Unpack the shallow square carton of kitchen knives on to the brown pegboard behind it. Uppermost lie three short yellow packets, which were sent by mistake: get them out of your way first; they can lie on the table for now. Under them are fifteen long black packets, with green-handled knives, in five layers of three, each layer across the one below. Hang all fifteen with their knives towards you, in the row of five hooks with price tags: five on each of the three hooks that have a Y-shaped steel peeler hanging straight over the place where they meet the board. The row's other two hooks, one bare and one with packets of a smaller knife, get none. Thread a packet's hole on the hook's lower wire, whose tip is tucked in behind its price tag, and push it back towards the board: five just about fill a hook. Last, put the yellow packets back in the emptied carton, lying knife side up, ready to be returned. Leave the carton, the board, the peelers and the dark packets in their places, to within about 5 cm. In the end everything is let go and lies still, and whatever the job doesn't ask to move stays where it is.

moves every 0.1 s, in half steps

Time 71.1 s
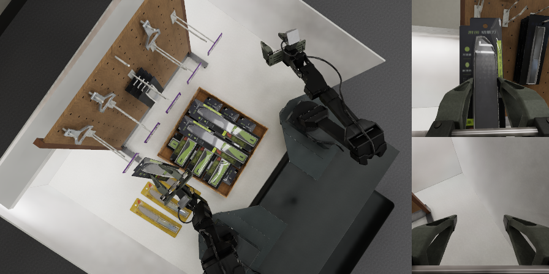C587 R561792356458556572411491456069 L455779235426475563566494575038

L482460502510476537490
L478458507508480531490
L475456509507482524490
L482476505503488515490
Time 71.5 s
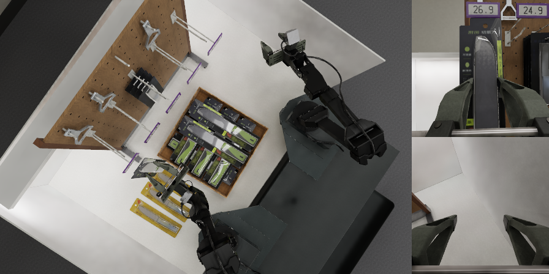C587 R561792356458556572411491456069 L452770237427458554559499580038

L488496501499492506490
L492508496497494502490
L492512496496496501490
L493512497
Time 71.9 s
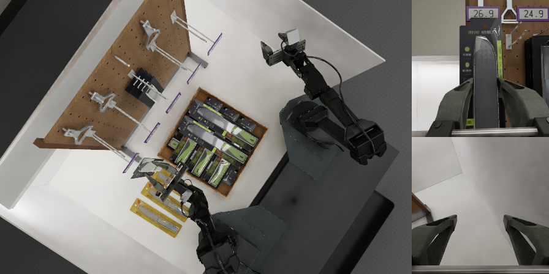C587 R561792356458556572411491456069 L452769237427457552558499581038

L492510496
L495508496
L498506497
hold
